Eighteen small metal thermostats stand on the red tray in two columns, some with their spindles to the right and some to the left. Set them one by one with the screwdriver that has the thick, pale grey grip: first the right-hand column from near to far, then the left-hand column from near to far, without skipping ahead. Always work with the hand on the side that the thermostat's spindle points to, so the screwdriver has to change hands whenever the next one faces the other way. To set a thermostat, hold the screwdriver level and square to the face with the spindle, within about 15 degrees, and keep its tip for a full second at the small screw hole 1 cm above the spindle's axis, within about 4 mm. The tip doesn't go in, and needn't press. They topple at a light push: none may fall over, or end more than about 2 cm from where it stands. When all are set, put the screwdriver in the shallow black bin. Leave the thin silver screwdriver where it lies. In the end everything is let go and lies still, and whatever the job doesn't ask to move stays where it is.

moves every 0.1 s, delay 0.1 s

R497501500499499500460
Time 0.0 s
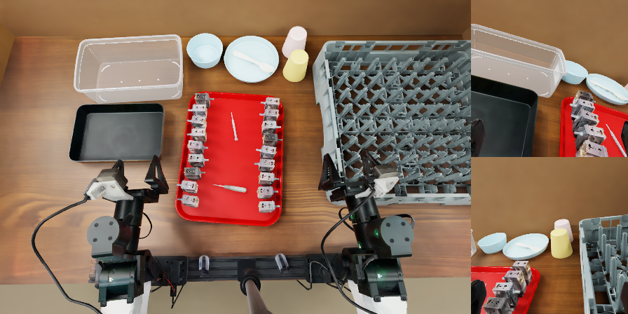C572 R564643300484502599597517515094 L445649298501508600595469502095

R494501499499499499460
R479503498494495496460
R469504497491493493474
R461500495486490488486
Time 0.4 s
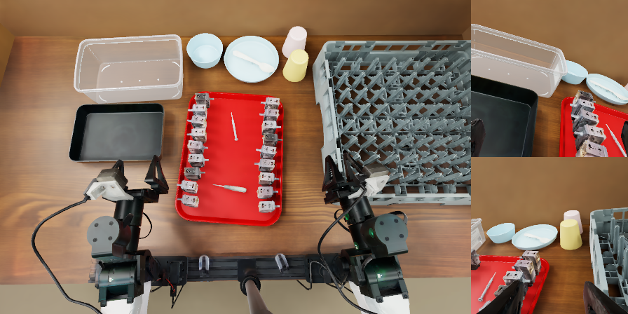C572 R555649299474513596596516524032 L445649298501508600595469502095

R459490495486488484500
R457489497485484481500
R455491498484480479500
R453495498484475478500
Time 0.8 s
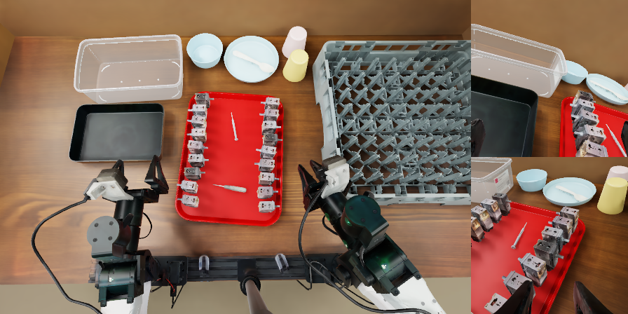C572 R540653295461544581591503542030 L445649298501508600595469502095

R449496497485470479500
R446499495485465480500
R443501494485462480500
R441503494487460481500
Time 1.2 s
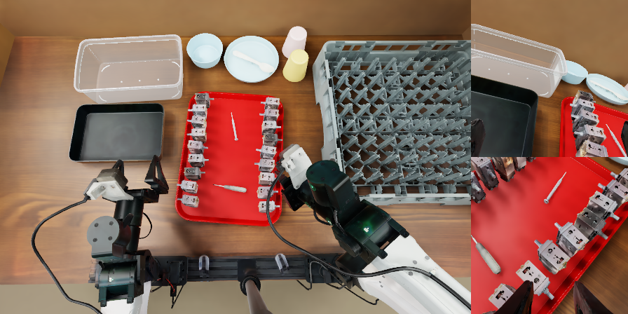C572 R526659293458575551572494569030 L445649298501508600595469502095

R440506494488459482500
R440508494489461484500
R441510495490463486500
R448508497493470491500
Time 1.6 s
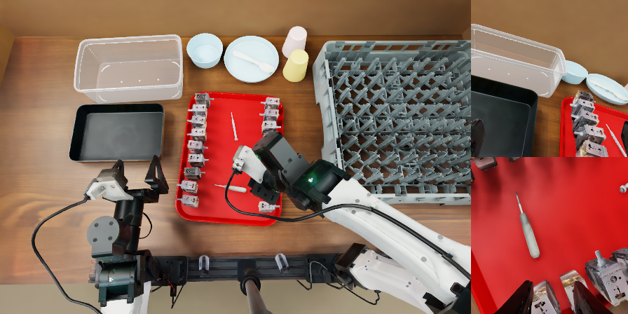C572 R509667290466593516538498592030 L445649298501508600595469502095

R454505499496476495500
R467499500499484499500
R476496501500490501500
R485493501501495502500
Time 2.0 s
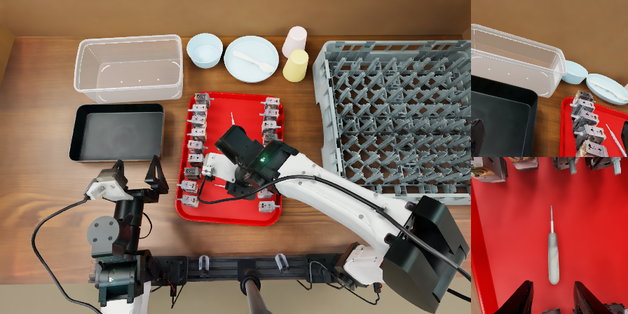C572 R500671289471596505520501598030 L445649298501508600595469502095

R488492502501497503500
R490492502501498503500
R491492503501498503500
R490492503501498503500
R490492503501498503500
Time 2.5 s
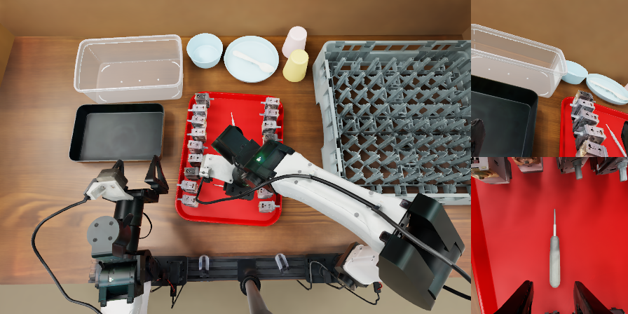C572 R499670289470595505518501598030 L445649298501508600595469502095

R492493501
R496496500
R498499500
hold
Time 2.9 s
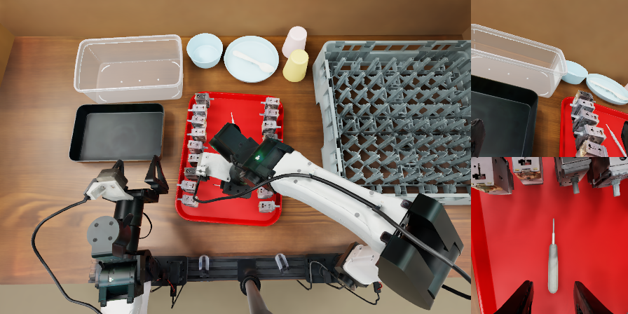C572 R497669289468595505517500599030 L445649298501508600595469502095

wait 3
R499505501
R499511501
R498527502
R500543500499499499500
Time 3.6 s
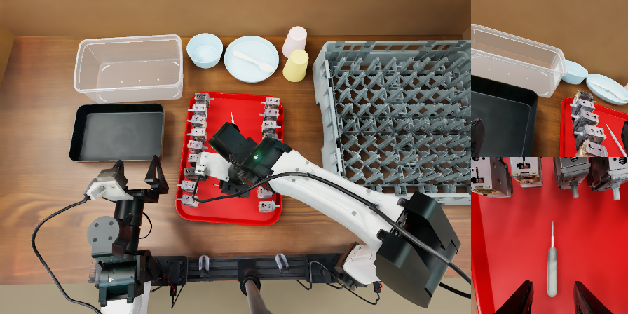C572 R494670291466594507517499599030 L445649298501508600595469502095

R507550495497499497500
R511548491496499496500
R509531493498500497500
R508520494
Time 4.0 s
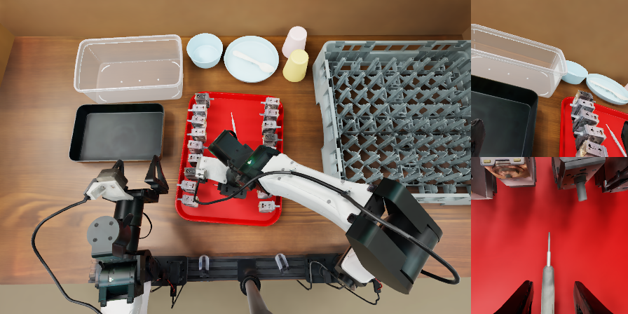C572 R494683291467594505516500599030 L445649298501508600595469502095

R508513495
R508511495
R508511495
R508510495
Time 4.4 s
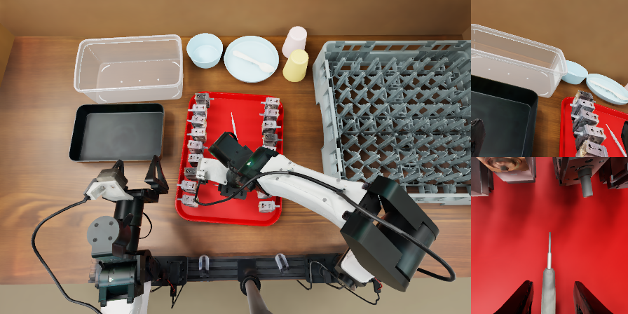C572 R494683291467594505516500599030 L445649298501508600595469502095

R508510495
R507508496
R504504498
R502502500
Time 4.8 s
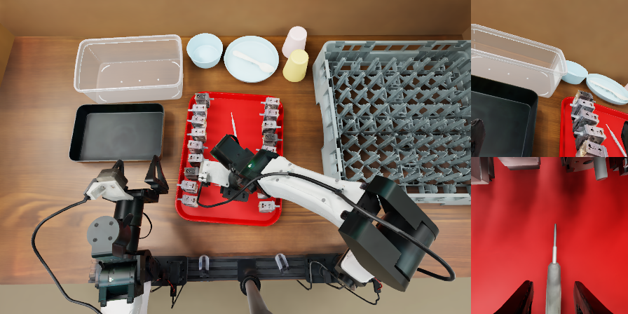C572 R496685290468595504516501599030 L445649298501508600595469502095

hold
hold
R501503501
R501506501
R501511501
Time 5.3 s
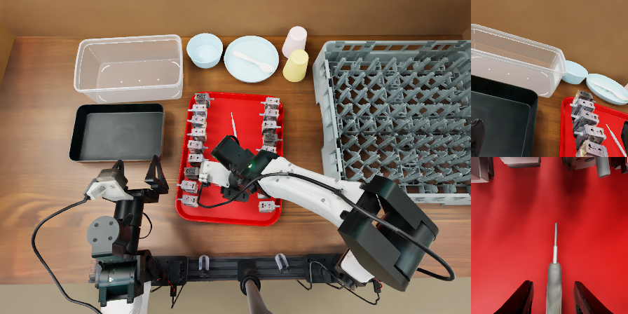C572 R496686290468595505516501599030 L445649298501508600595469502095

R502514501
R503514500
R503512500
R502507501
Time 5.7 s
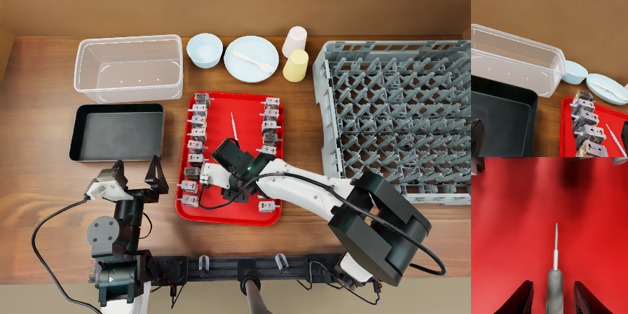C572 R496691290468595504516501599030 L445649298501508600595469502095

R501504501
R501501502500500500493
R501501502500500500493
hold
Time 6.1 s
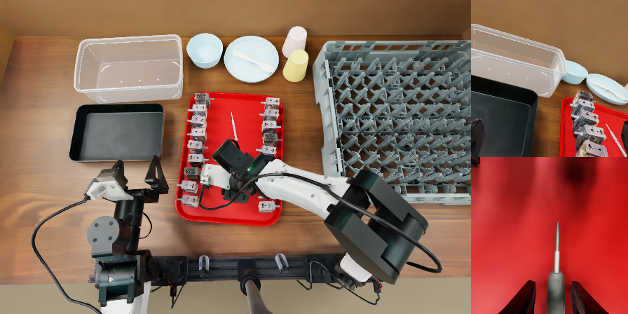C572 R496692290468595504516501599024 L445649298501508600595469502095

hold
hold
hold
R500500500500500500476
R500499500500500500476
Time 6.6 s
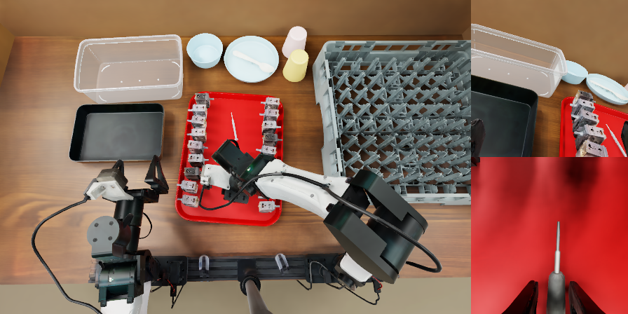C572 R496692290468595504515501599010 L445649298501508600595469502095

R500500500500500500490
R500500500500500500490
R500499500500500500490
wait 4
R500496500
R500493500
R500476500
R499460501
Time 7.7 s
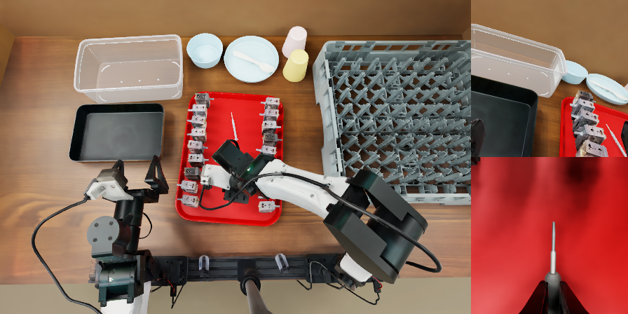C572 R497692288471596502515502599010 L445649298501508600595469502095

R494435506503500503490
R486414512506500507490
R501414510507498508490
R520425505507496508490
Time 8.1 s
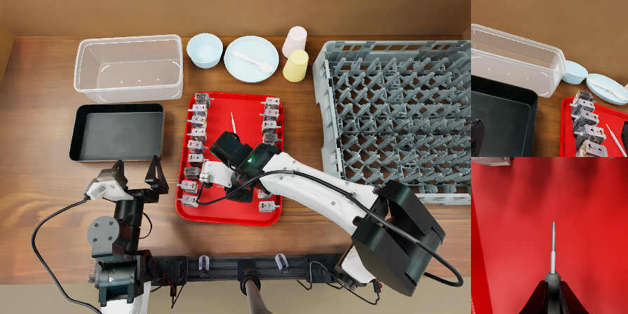C572 R499673288473596500515504599010 L445649298501508600595469502095

R544453499505493506490
R555473495504491506490
R566491487502488504490
R569500482501486503490
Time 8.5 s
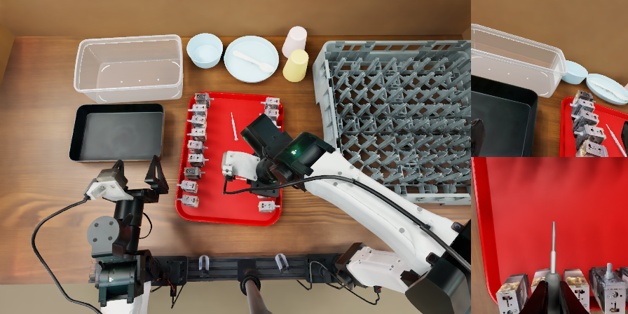C572 R519663287471596501512502599010 L445649298501508600595469502095

R565499483502485504490
R562498484502484505490
R545508486503485505490
R529519488504486504490
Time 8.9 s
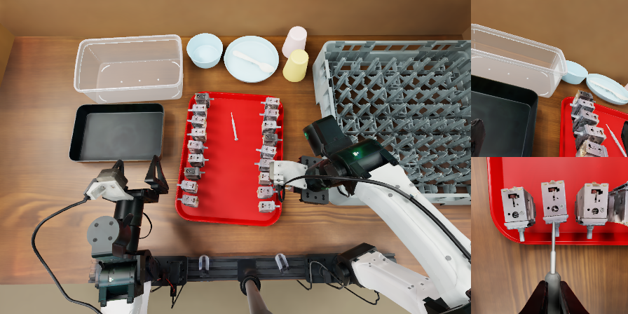C572 R542665283470595498505504600010 L445649298501508600595469502095

R508522489502488504490
R495519495503492504490
R491510498502496504490
R493506496
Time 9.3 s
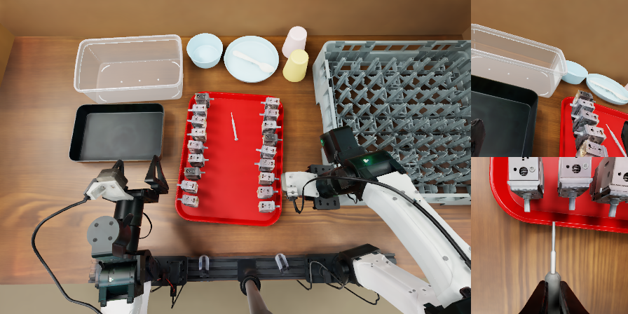C572 R544672281469595498497501600010 L445649298501508600595469502095

R494502497
R494500497
R495500497
R495500497
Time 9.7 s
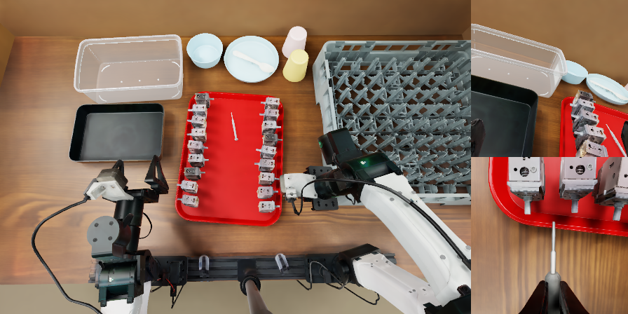C572 R544673281468595498496501600010 L445649298501508600595469502095

R495500497
R495499497
R496499498
R498499499
hold
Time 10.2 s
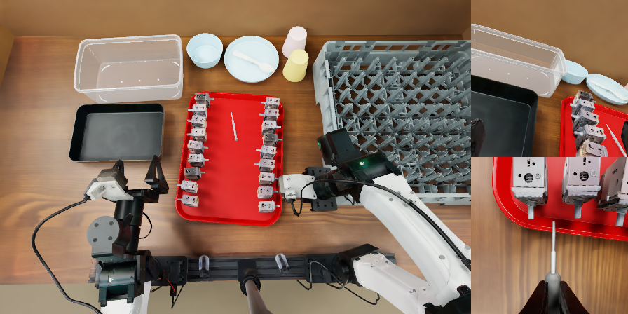C572 R543673280467594497495502600010 L445649298501508600595469502095

hold
hold
hold
R501501498
R501502496
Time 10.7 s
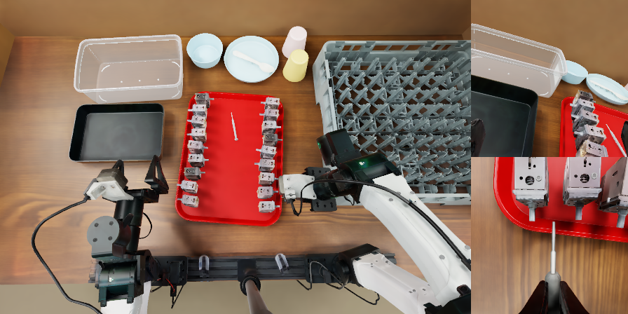C572 R543673280467594496496503600010 L445649298501508600595469502095

R502504494
R502505492501501499490
R502506491
R501506492
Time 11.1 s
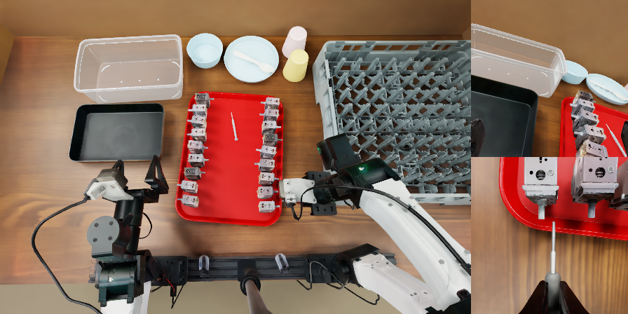C572 R543675277467594496496503600010 L445649298501508600595469502095

R499506495
R497506497
R496505499
R496504500
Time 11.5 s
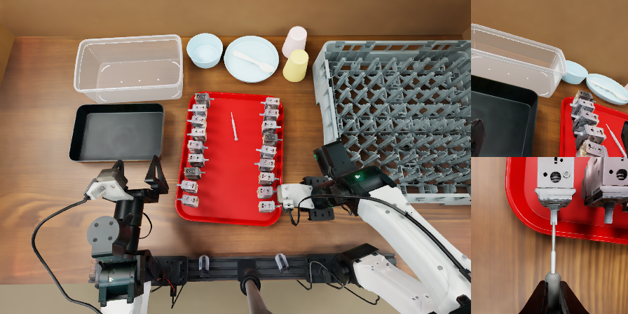C572 R542678275466594496496503600010 L445649298501508600595469502095

R497503500
R498503500
R501502501
R502502501
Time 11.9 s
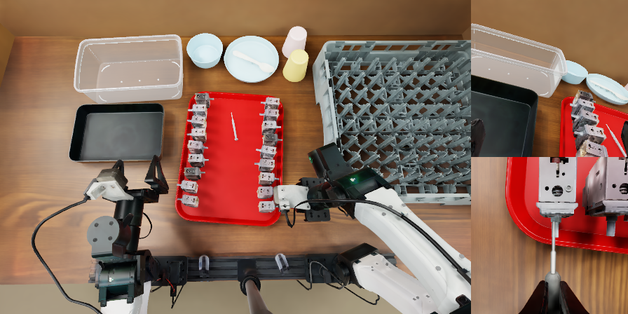C572 R540678275466594497496502600010 L445649298501508600595469502095

R503502501
R503502501
R503502501
R503502501
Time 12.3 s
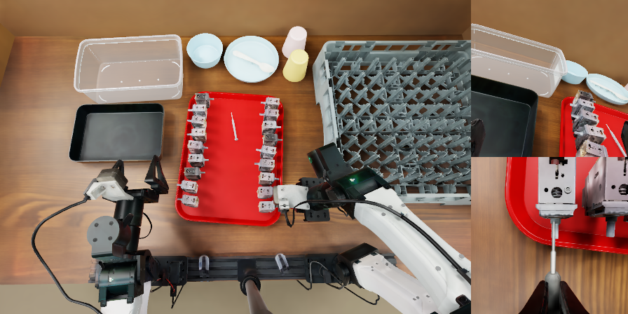C572 R540678275466594497497502600010 L445649298501508600595469502095

R503502501
R503501501
R502501501
hold
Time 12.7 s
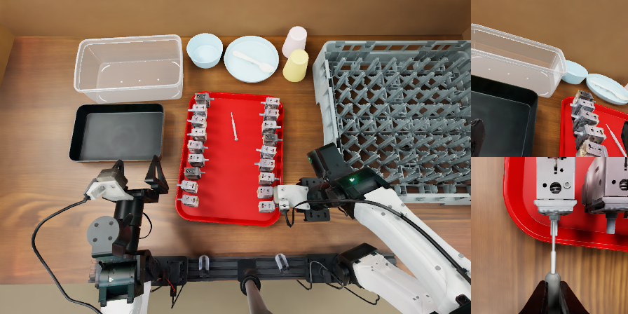C572 R541678275467594497497502600010 L445649298501508600595469502095

hold
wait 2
R498499500
R497499500
R496499501
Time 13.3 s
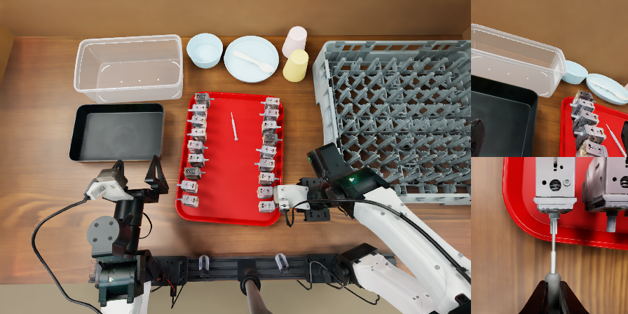C572 R541678275468595497497502600010 L445649298501508600595469502095

R495499501501500501490
R496499502
R498499501
hold
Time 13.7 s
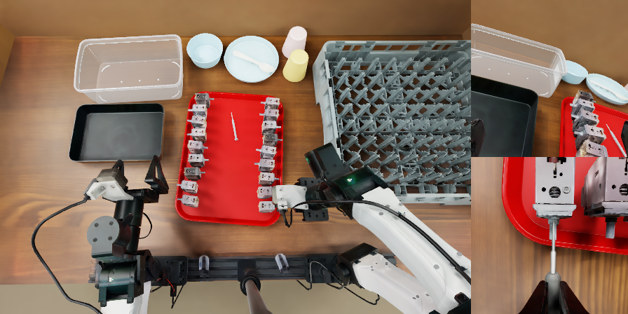C572 R540679275467595497496502600010 L445649298501508600595469502095

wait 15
R502499501
R504498502
R508496503
R512494505
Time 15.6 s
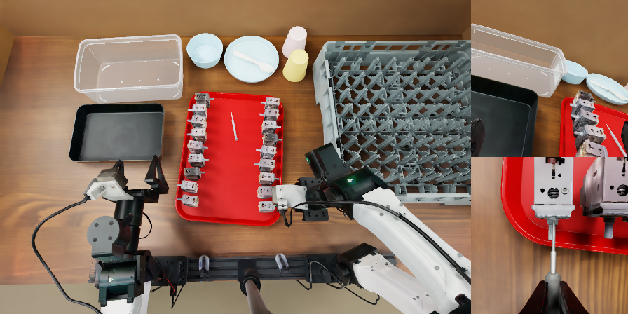C572 R540678276467594498497501600010 L445649298501508600595469502095

R511493509
R507491514
R503490520501497501490
R500492523
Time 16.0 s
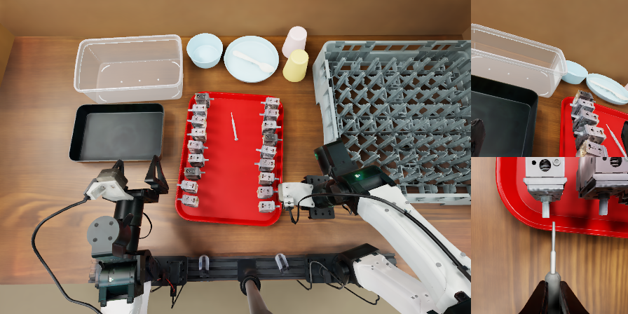C572 R544678278468595497498502600010 L445649298501508600595469502095

R498494522
R496496521
R492497517
R489498515
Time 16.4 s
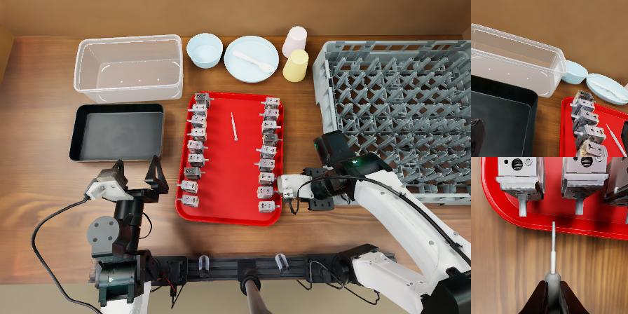C572 R543678282469595495496504600010 L445649298501508600595469502095

R489498512
R488498510
R491497509
R494496508
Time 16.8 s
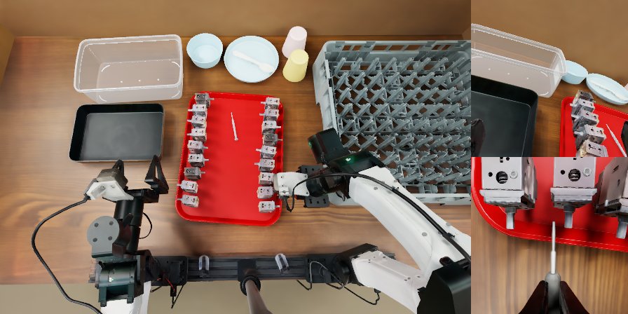C572 R541679283468595496495503600010 L445649298501508600595469502095

R496495508
R496495508
R497495509
R497495509
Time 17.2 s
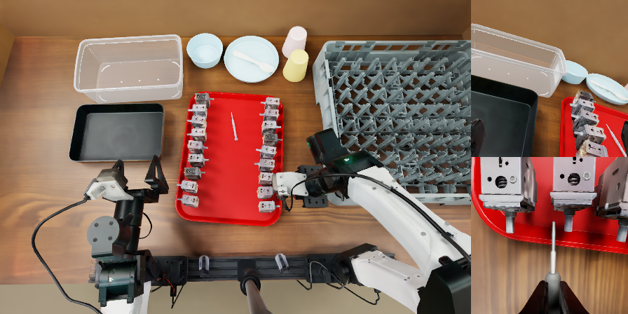C572 R540679283468595496496503600010 L445649298501508600595469502095

R497496507
R498498504
hold
hold
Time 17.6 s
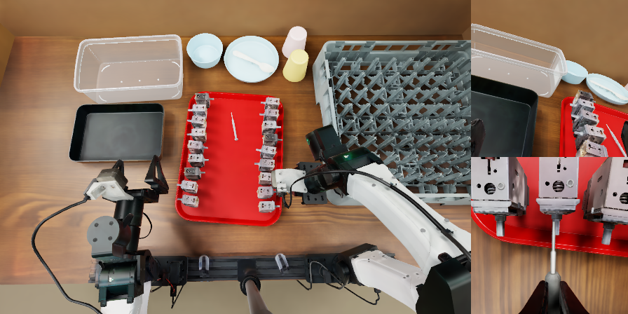C572 R540678285468595497496502600010 L445649298501508600595469502095

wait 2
R499500500
R497500501
R497500501
R496500501501499500490
R498500500
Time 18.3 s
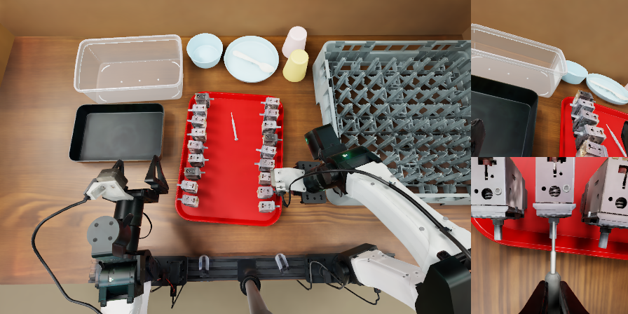C572 R539678285467594497496502600010 L445649298501508600595469502095

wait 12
R503499501
R506499501500501500490
R511497503
R515495504500502500490
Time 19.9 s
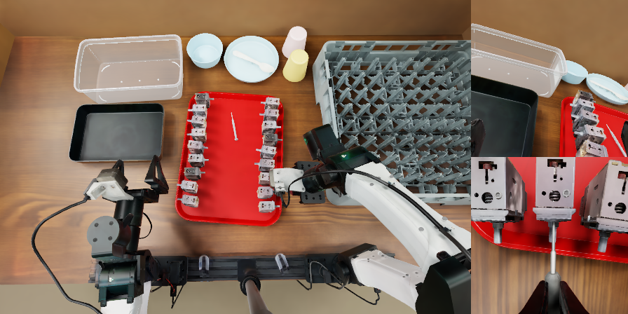C572 R539678286467594497496501600010 L445649298501508600595469502095

R515493506500503500490
R513492508
R510493512501503500490
R508495513501504500490
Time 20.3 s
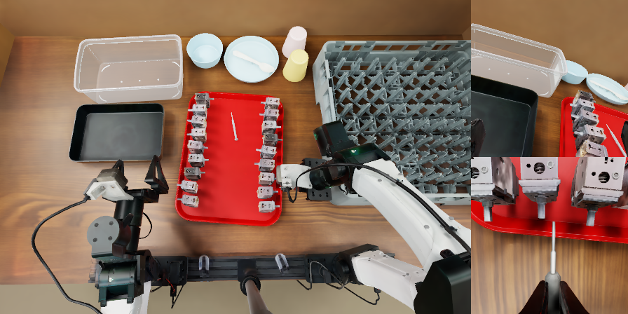C572 R543677288467594499500501600010 L445649298501508600595469502095

R503499512500505500490
R501502511498505500490
R497504509498505500490
R493504509499505500490
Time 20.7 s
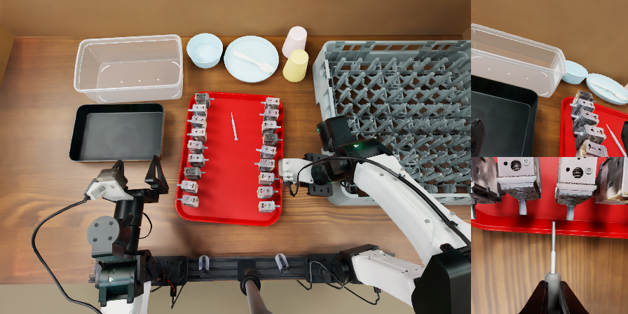C572 R543677291467594500503501600010 L445649298501508600595469502095

R492504506499504500490
R492504503498503499490
R496503502
R499502503
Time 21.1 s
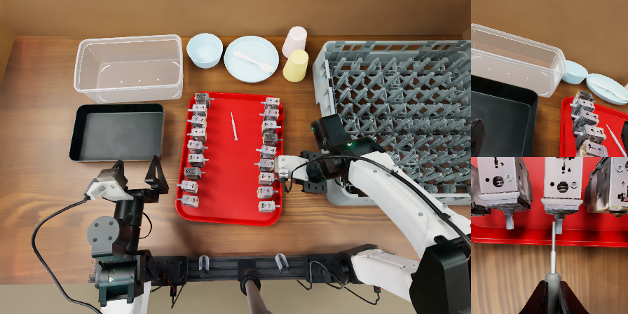C572 R541678292467594500505502600010 L445649298501508600595469502095

R501501503
R501501503
R501501503
R501501503
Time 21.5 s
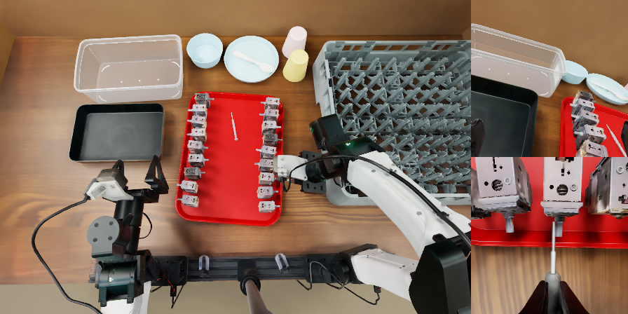C572 R541678292467594500506502600010 L445649298501508600595469502095

R501501502
hold
hold
hold
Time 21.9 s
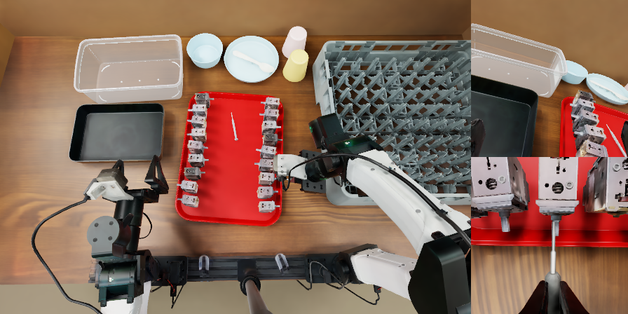C572 R541678293468595500507502600010 L445649298501508600595469502095

hold
R498500501
R497500501501499500490
R497500501
R497500501
hold
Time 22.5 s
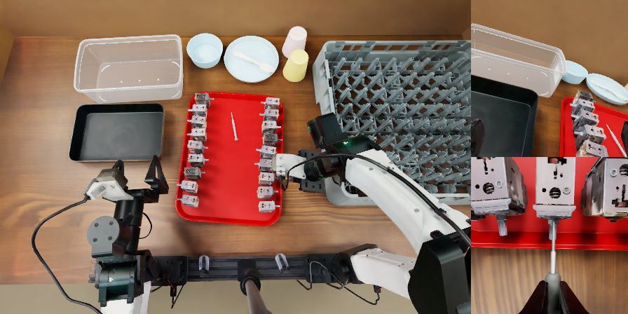C572 R540678293468595501506501600010 L445649298501508600595469502095

hold
hold
hold
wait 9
R502498500 L500500500500500500460
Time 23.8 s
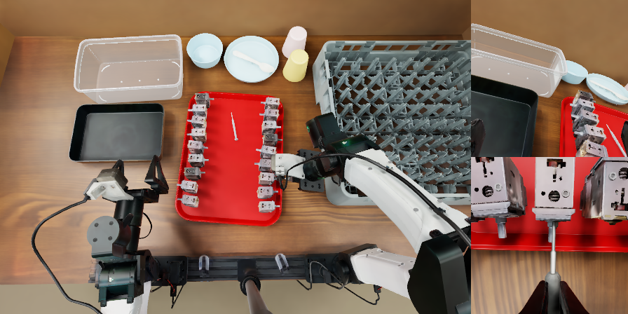C572 R540678293468595501506501600010 L445649298501508600595469502095

R504495499 L500500500500500500460
R512482499500501501490 L500500500500500500462
R520469498500502502490 L500500500500500500479
R513457506504515509490 L500500500500500500491
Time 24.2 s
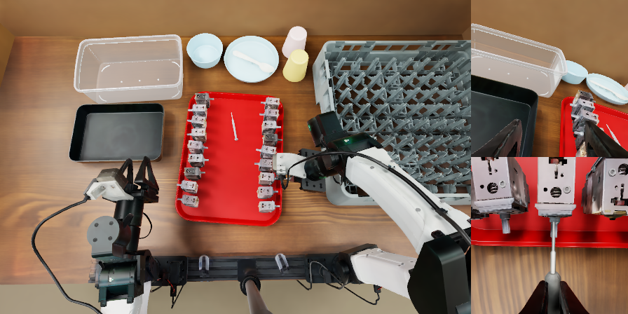C572 R543675292469595498508505600010 L445649298501508600595469502036

R499452514507527517490
R484457514502537525490 L502500500499500499500
R475463514497543532490 L504499501497501499500
R470470512490544537490 L514499504496504494500
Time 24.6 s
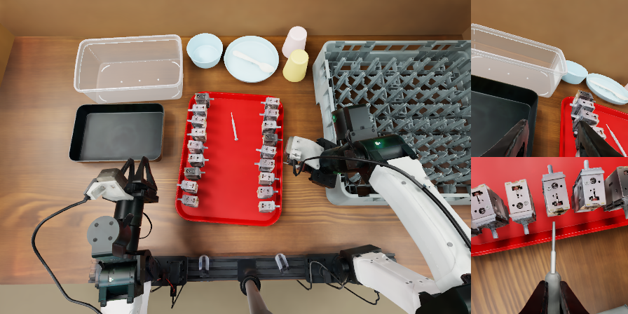C572 R541660301455586522538496593010 L445650298502509600595469501035

R470479504483542541490 L522496506497506489500
R470488501476538545490 L533489508495510480500
R470491500473534547490 L538485510492512472500
R469494499469528548490 L543484512488516464500
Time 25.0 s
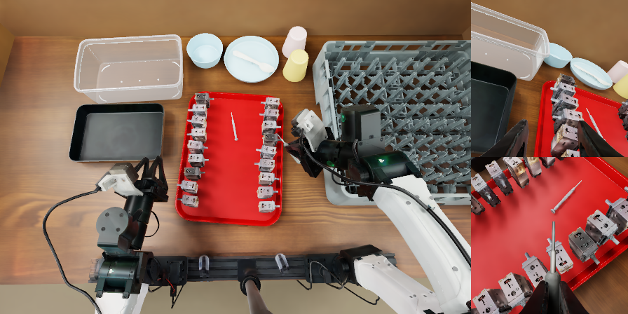C572 R532652309435563541567524570010 L455652300515518597589456494035

R468495497467522549490 L548485512486520458500
R468499497463516548490 L554486511484524455500
R469506497458510547490 L559487508482528453500
R468512499455504544490 L561487507481530452500
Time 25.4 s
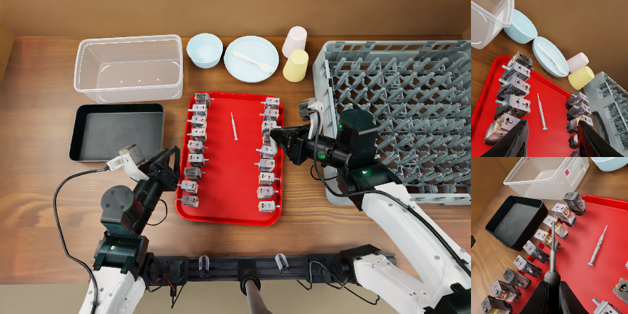C572 R521646316418532547555566551010 L468650306540520589562423489035

R468513500454500542490 L562487505481531453500
R468514501455495537490 L560490503480529457500
R469514503455492533490 L557494501479527462500
R472513504461492525490 L547493501482521471500
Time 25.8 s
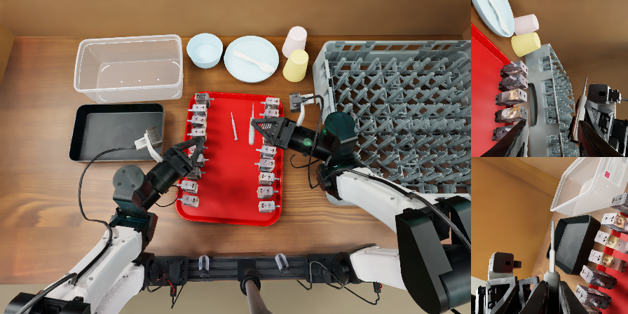C572 R509646320408508539519595526010 L486648310569507572520403490035

R475505507468492519490 L538495501485516478500
R484499505479495512490 L525493500490510486500
R491499503486496507490 L516494501494506491500
R496500500492498503490 L509492500498504495500
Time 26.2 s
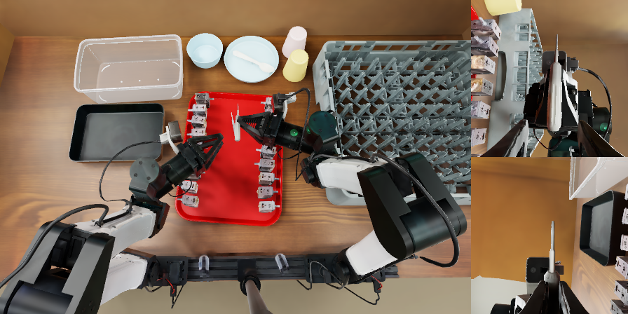C572 R503647323405502532503600501010 L494648310577503563502400501035

R498500499496498502490 L507493500499503497500
R499500498 L506493500500503498500
R500500498 L506493500501503498500
L506493500501503498500
